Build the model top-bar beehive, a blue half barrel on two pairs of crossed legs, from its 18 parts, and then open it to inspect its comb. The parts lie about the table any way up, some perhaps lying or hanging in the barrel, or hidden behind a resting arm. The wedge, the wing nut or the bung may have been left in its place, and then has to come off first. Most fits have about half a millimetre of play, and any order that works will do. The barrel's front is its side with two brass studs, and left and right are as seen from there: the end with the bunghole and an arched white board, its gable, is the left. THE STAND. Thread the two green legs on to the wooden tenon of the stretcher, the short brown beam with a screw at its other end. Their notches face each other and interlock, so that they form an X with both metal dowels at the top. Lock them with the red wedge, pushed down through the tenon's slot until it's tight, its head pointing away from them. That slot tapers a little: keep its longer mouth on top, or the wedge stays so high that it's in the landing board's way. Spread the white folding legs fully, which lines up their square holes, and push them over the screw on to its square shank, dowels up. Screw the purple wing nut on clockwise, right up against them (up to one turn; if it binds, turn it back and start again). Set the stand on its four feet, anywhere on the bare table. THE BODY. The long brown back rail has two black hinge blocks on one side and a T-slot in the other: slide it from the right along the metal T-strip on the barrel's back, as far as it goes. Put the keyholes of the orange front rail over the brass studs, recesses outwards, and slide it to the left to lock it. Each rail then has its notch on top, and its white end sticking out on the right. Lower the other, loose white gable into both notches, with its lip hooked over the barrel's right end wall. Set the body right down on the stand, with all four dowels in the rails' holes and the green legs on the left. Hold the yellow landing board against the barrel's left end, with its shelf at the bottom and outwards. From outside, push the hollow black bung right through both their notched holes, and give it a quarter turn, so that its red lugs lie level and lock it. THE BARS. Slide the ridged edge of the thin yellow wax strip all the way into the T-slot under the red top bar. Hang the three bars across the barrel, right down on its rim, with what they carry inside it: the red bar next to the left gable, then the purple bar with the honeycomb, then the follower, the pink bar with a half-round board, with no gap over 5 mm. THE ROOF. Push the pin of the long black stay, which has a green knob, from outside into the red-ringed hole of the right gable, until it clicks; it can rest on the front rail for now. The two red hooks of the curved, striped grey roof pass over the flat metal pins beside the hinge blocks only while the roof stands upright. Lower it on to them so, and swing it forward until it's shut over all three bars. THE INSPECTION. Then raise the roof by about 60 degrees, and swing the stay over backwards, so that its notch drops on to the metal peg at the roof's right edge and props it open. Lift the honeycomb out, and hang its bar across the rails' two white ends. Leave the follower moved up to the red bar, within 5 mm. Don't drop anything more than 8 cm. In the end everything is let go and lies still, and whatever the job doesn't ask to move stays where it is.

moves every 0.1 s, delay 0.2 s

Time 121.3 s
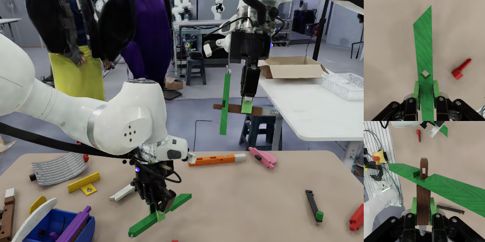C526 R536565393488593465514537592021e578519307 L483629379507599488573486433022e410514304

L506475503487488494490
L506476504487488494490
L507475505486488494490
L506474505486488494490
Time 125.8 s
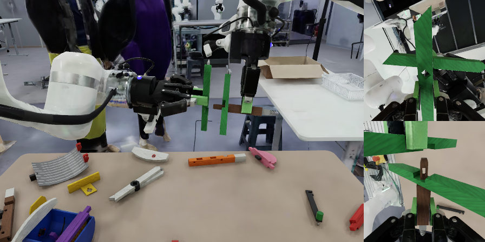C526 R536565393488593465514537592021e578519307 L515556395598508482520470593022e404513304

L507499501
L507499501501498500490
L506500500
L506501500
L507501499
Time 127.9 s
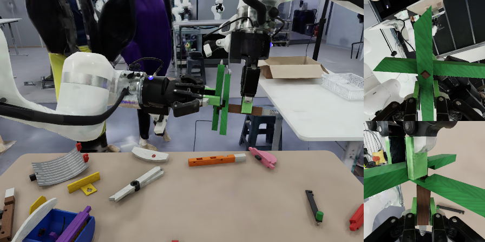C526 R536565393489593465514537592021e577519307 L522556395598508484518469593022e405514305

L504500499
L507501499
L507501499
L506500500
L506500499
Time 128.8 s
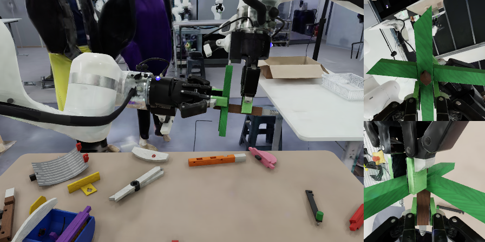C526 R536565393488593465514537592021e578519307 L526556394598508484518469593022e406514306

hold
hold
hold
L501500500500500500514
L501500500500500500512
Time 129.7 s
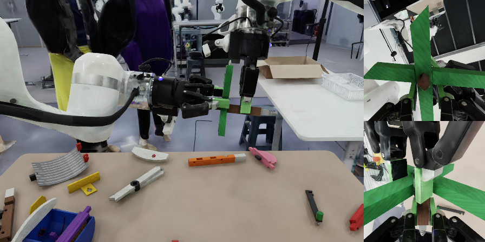C526 R536565393488593465514537592021e577519307 L527556394598508484518469593034e407515306

hold
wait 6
L493500501
L488500502
L487499501
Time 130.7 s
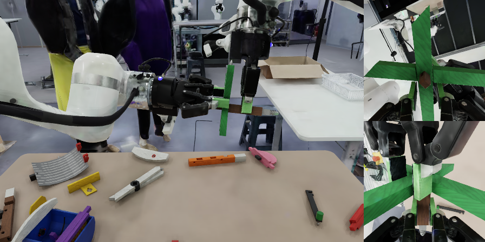C526 R536565393488593465514537592021e578519307 L526556394598508484518469593034e406514306

L494499499
L497500499
L495500501
L492500501
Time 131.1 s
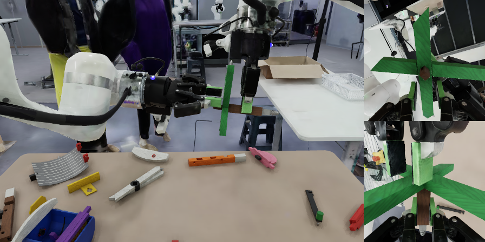C526 R536565393488593465514537592021e578519307 L523556395598508484518469593034e405514305

L492499500
L493500500
L496500500
hold
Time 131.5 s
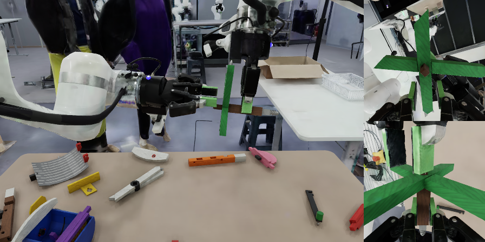C526 R536565393488593465514537592021e578519307 L520556395598508484518469593034e405514305

hold
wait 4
L492502492506506500500
L485505484512511501500
L478506481513514501500
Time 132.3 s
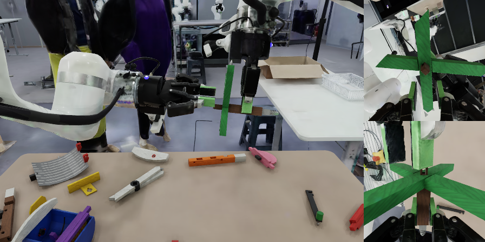C526 R536565393488593465514537592021e578519307 L519556394598509481521465591034e404513304

L480506482513514501500
L482506481513514500500
L482507484513514500500
L482509484513514501500
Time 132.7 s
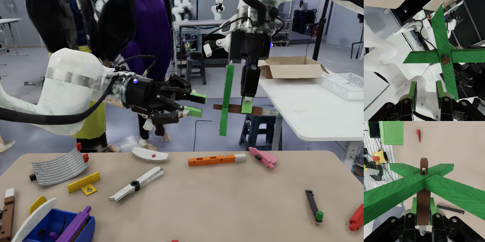C526 R536565393489593465514537592021e578519307 L510559385592516464539449577034e403514305

L483509484513514501500
L483510484513513500500
L482511484513514500500
L482512484513514501500
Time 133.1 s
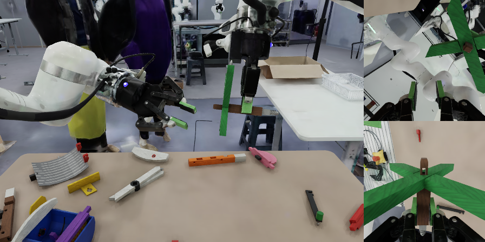C526 R536565393488593465514537592021e578519307 L503563378583525450553436556034e402514306

L483511484513514501500
L484512485514513500500
L484513485514513501500
L486514486513514501500
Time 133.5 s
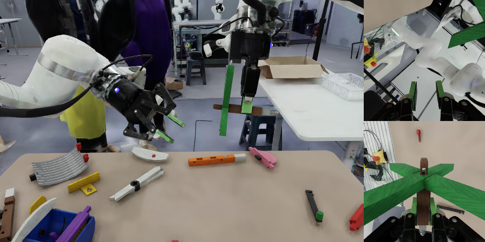C526 R536565393488593465514537592021e578519307 L496568371572537441562427530034e402514306

L487514486513514501500
L488516488513514501500
L487516488514514501500
L488519487513514500500
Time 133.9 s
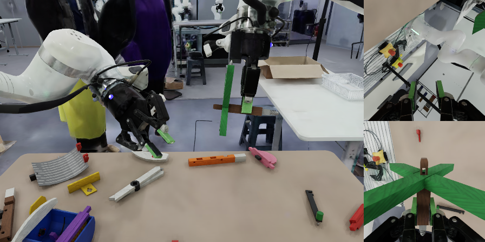C526 R536565393488593465514537592021e578519307 L490574365558550436566425502034e402513304

L488522487513513500500
L490524489513513501500
L492522490514513501500
L494522493514513501495
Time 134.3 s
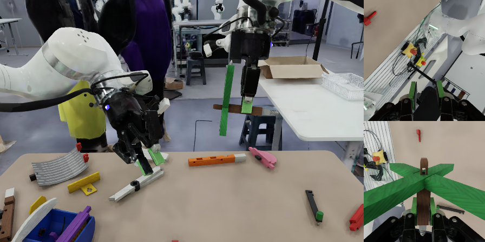C526 R536565393488593465514537592021e578519307 L485583360545563437564428473034e403512301

L494524494514513500495
L496524495513513500500
L497524496513513501500
L499526498514514501500
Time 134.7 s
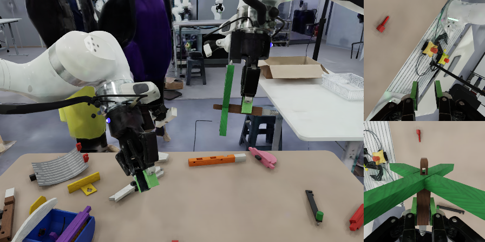C526 R536565393488593465514537592021e578519307 L483592357532576443557437447029e404511296

L501527500514513501500
L503527501513513501500
L503527503513513500500
L505525504514513500500
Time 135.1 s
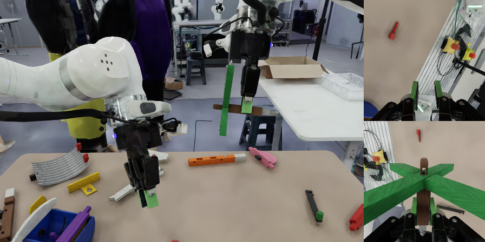C526 R536565393488593465514537592021e578519307 L483603356520587455544451425029e405510293

L505525505514513501500
L507523505514513501500
L508522507513513501500
L508523509513514500500
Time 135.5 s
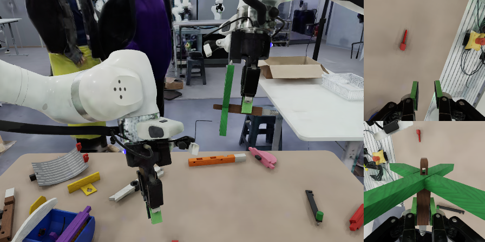C526 R536565393488593465514537592021e578519307 L486613358512595470528468409029e407510292

L510524509513514501500
L511523509513512501500
L510519509511511501500
L507514507508508500500
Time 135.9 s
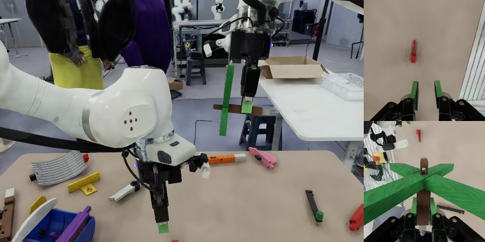C526 R536565393488593465514537592021e578519307 L489622362507599487509487401029e408511292

L504512506505505500500
L503511504504504500500
L504510503503503500500
L504509502503502500500
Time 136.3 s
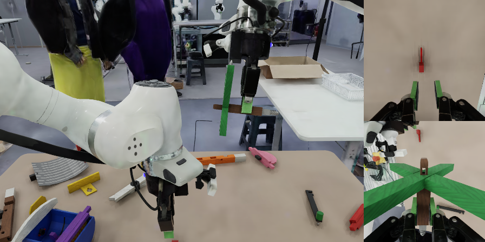C526 R536565393488593465514537592021e578519307 L491627364505600496500496400029e410511294

L503508502502502500500
L502508502502502500500
L502507503502502500500
L502506502
